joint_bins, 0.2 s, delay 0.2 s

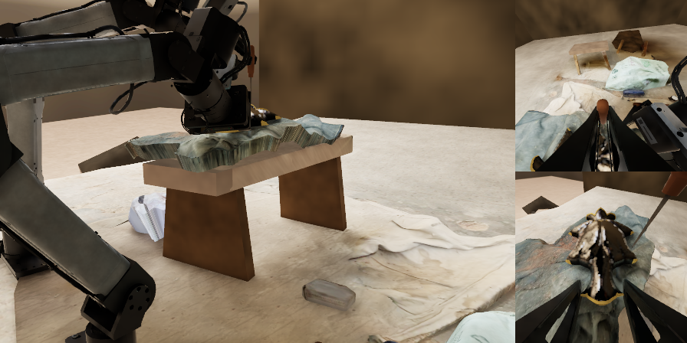R joints 8 54 60 -37 -25 -21, 283 -126 304, 71 52 -47, 63 -77 10, 57. L joints -38 97 111 -37 28 15, 328 -125 419, 35 -87 -34, -93 -35 -8, 13. Camera -189 -745 415, 64 73 -24, 75 -66 0

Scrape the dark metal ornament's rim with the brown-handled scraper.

128 128 128 128 128 128 42 127 126 123 132 128 128 0
